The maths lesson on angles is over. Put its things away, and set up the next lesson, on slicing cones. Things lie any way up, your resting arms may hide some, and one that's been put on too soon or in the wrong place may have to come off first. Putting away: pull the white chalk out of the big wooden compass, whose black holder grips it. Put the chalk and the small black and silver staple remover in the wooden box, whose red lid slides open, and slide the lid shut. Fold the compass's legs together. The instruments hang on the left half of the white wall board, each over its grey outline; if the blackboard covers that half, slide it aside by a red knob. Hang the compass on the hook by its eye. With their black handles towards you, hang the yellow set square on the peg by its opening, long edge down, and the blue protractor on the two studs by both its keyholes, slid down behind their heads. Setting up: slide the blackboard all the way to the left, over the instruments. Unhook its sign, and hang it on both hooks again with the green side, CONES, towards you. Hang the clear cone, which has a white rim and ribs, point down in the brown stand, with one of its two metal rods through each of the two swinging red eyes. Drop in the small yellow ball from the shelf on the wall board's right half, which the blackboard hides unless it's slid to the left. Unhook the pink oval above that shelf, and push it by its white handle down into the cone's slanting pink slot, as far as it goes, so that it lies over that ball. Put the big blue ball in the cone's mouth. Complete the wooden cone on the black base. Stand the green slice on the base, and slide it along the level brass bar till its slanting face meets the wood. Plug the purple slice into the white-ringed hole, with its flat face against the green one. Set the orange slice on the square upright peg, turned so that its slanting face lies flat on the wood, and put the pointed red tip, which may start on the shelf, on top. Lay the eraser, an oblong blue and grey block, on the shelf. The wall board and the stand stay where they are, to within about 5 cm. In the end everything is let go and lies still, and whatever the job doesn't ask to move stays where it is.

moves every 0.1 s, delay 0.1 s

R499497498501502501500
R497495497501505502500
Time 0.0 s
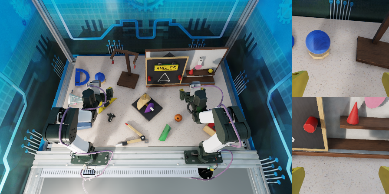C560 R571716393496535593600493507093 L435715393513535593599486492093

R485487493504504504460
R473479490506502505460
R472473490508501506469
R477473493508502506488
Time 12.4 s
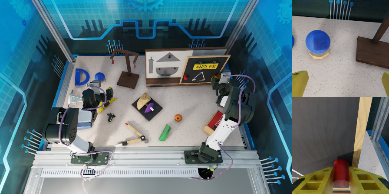C560 R614713416493524597600501507018 L435715393513535593599486492093

R514502499499501501500
R513502499
R516501499
R518501499499503500500
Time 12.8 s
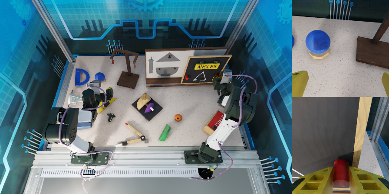C560 R615713416491524597600502509018 L435715393513535593599486492093

R521501499499504500500
R522501499499505500500
R522501499499505500500
R522501499498506500500
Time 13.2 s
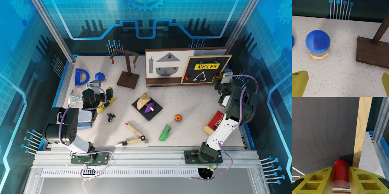C560 R615713416488524596599502512019 L435715393513535593599486492093

R522501499498507499500
R522501499498507499500
R522501499498507499500
R522501499498507499500
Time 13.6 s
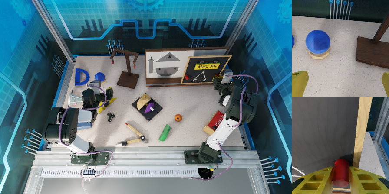C560 R615713416487524596599503513019 L435715393513535593599486492093

R522501499499507499500
R522501499499508499500
R522500499499508499527 L499515491490501504460
R523500499499508499527 L499530483480502508460
R514499497499507499516 L499526477474505513462
R500499496499505500500 L499511477474508516482
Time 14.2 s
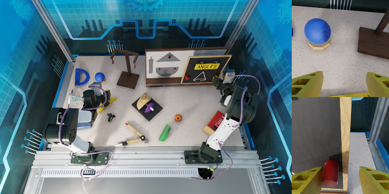C560 R619712416490523597599502510045 L435721389513547588599487492050

R497499492498504500500 L499493481475511519491
R494499488498504500500 L500489480474513520500
R496497478498504500500 L500495475470515521500
R496493472499503500500 L500500469467516521500
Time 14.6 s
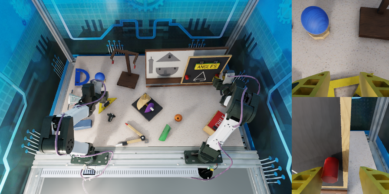C560 R618713414491524596600502509045 L435718387512566574599499485037

R499488468 L499501466465518520500
R503486465500503499500 L499501465465519519500
R503488469 L499504464464520518500
R499489476 L499505461463521518500
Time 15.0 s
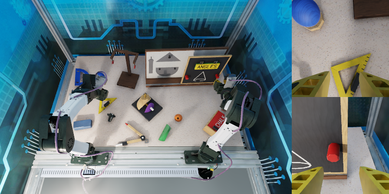C560 R620712406494525597600503505045 L436715383510585552595508469037

R494495484 L499502464464521516500
R492500488 L499498468466521514500
R492502490 L499498472470519512500
R493501491 L499498474473518510500
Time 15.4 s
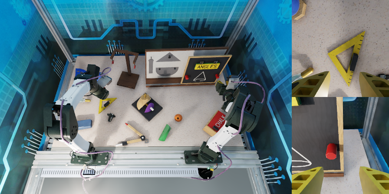C560 R620709403495524597600501505045 L437714379506597525586508450037

R493501491 L500499481479514508500
R493501491 L500499487484512506500
R493501491 L500508487488509504500
R493501491 L500518484489507504500
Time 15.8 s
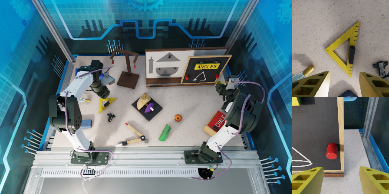C560 R620709403495524597600501505045 L438714379503599511579504439037

R493501492 L500520482490505503500
R495501494 L500522480490504503500
R497503496 L499517484492504503500
R497504497 L499511488494503502500
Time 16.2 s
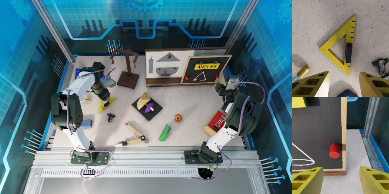C560 R619708402494524597600501505045 L438718376502600505578501437037

R498504497 L499507491495503502500
R498504497 L499506490495503502500
R498504497 L499506489495503502500
R498503497 L499506489494503502500
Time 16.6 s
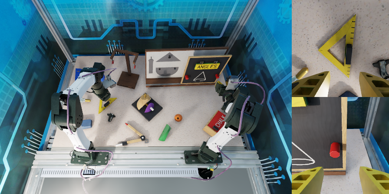C560 R619709402494524597600501506045 L438719377502600505578502437037

R498503497 L499506489494503502500
R498504497 L499505489494503502500
R498503497 L499505489494503502500
R498503497 L499505489494503502500
R498503497 L499505489494503502500
R498503497 L499505489494503502500
R498503497 L499505489495502502500
R498503498 L498503490495501502500
R499501499 L498502491496501501500
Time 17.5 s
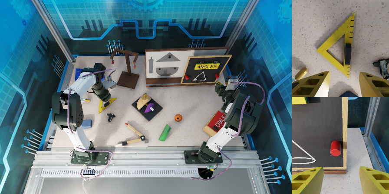C560 R619709402494525597600502506045 L438720376501600504576501435037

L498502492497500501500
L499501493497500501500
L499501493497500501500
L499501493
L499501494
L499501494
L499501494
L499501494
L499501494
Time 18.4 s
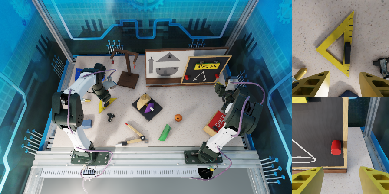C560 R619709401494525597600502506045 L438720375501600503576501435036

L499501494
L499501496
L499500497
L500500498
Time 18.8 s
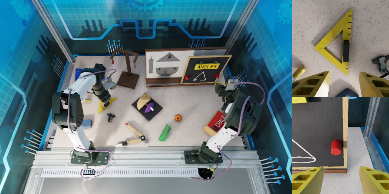C560 R619709401494525597600502506045 L438720374500600501576500435036

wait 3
L500506503502500500500
L501511508504500499500
L502523508503501499500
L503528510504501499500
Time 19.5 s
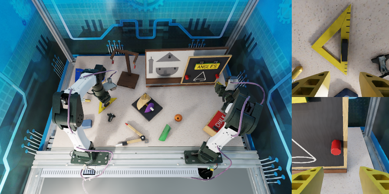C560 R619709401494525597600502506045 L438722373500600500576500435036

L503524510504501499500
L503520509504501499500
L503516510505501499500
L503517509504501499500
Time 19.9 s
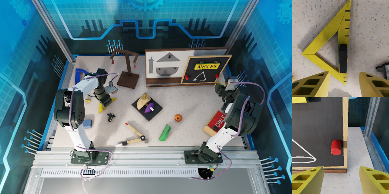C560 R619709401494525597600502506045 L438730373500600498575499434036

L503515508503501499500
L502512508504501499500
L502510508504500499500
L502510507504500499500
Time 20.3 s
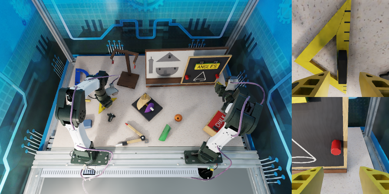C560 R619709401494525597600502506045 L438735372500600497575498434036

L502507508504500499500
L502508507503500499500
L501508506
L501507506
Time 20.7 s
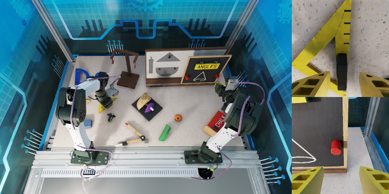C560 R619709401494525597600502506045 L438737372500600497575498434036

L501505505
L502503507
L502502507
L502502507
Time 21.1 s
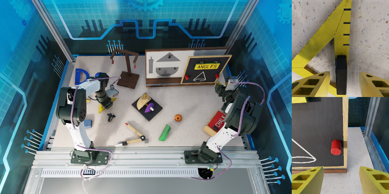C560 R619709401494525597600502506045 L438738372500600497575498434036

L501502506
L501502506
L502502506
L501501506
L501501506
L501501506
L502501506
L501501506
L501501505
L501501504
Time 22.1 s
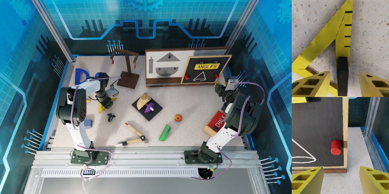C560 R619709401494525597600502506045 L438738373500600498575499434036

L501501504
L501501504
L501501504
L501501503
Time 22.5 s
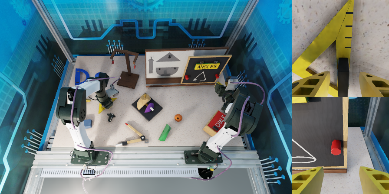C560 R619709401494525597600502506045 L438738373500600499575499434036

L501501503
L501501503
L501500502
L501500502
L501500502
L501500502
L501500502
L501500502500500500493
L500500502500500500493
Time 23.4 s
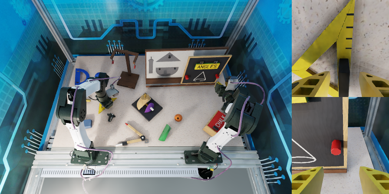C560 R619709401494525597600502506045 L438739373500600499575499434035

L500500502500500500486
L500500502500500500486
L500499502501500500486
L501499502501500500489
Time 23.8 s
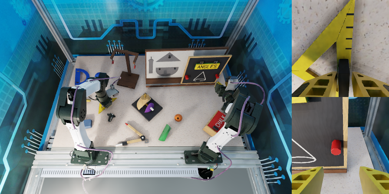C560 R619709401494525597600502506045 L438739373500600499575499434016

L501499502501500500491
L500499502500500500493
L501499502500500500495
L501499502500500500495
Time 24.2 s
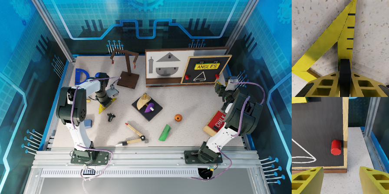C560 R619709401494525597600502506045 L438739373500600499575499434011

L501499502
L501499502
L501499502
L501499502
L501499502
L501499502
L500499502
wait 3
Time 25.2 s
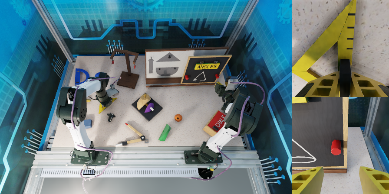C560 R619709401494525597600502506045 L438739373500600499575499434011

L499486496499500500490
L498474492497500501490
L500462498501500501490
L501454505506500500490
L503456505509500502490
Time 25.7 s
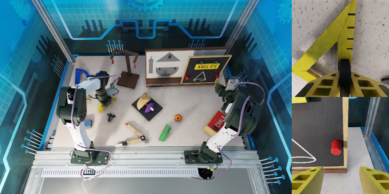C560 R619709401494525597600502506045 L439735373500600497575498434011

L503460503509499504490
L508459499511500507490
L513456499514500509490
L523442501521503511490
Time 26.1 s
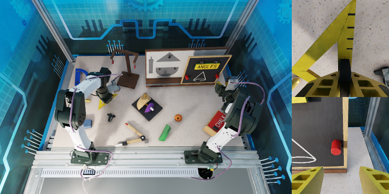C560 R619709401494525597600502506045 L442727375496600504572506431011

L531432505527504512490
L538426510531505513490
L540426513534505513490
L542429517535505513490
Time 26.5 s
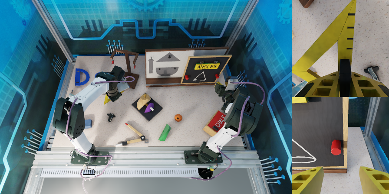C560 R619709401494525597600502506045 L457711376486595527560529426011

L543431520537505513490
L548432525539505511490
L553436529540505511490
L560445535541505510490
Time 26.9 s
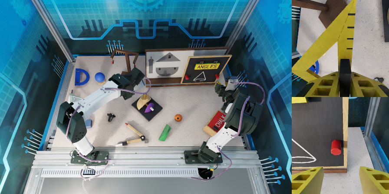C560 R619709401494525597600502506045 L475693379481580556543558431011

L565449539541506509490
L568452541542507508490
L570449541542508507490
L569453540542507506490
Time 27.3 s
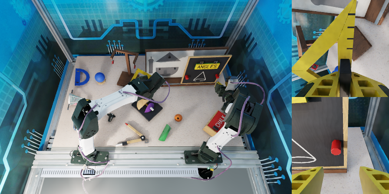C560 R619709401494525597600502506045 L495687387481560578527580446011

L568456539541507505490
L562466536537505504490
L557473534534504504490
L548475529529504501490
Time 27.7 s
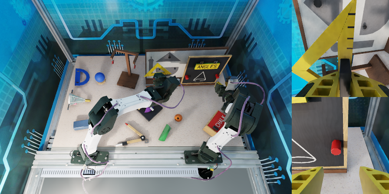C560 R619709401494525597600502506045 L521687399489528595504596472011

L541475524525504498490
L529471518520503495490
L523469515517502493490
L512471520514500492490
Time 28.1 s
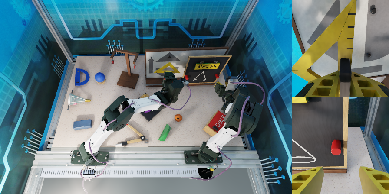C560 R619709401494525597600502506045 L534692406493512599493599487011

L505476528512499492490
L500479527509498492490
L496481524508498491490
L493480518507499491490
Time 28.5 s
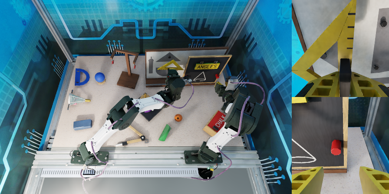C560 R619709401494525597600502506045 L538691411493506600493600494011

L494479512506500491490
L497478508506500491490
L498479508506501491490
L498479508506501491490
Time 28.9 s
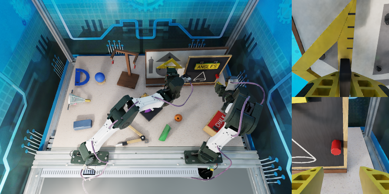C560 R619709401494525597600502506045 L537690413492505600493600494011

L497481507506501492490
L497481507506501492490
L497481507505500492490
L497482507505500492490
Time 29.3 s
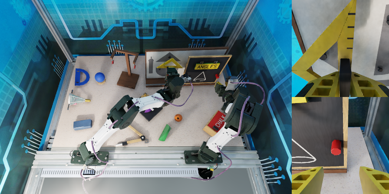C560 R619709401494525597600502506045 L537690413492505600493600495011

L497482507505500492490
L497483507505500492490
L497483507505500492490
L497483507505500492490
L497483507505500492490
L497483507505500492490
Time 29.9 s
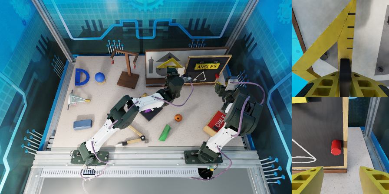C560 R619709401494525597600502506045 L537690414492504600493600495011

L497484506505500492490
L497487505504501494490
L498492503503501496490
L500494501502501497490
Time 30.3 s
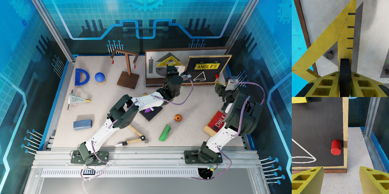C560 R619709401494525597600502506045 L536687415492502600498600498011

L500496500
L500497500
L500497500
L500497500
L500497500
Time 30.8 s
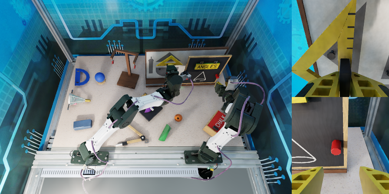C560 R619709401494525597600502506045 L536686415492501600499600499011

L500498500
hold
hold
hold
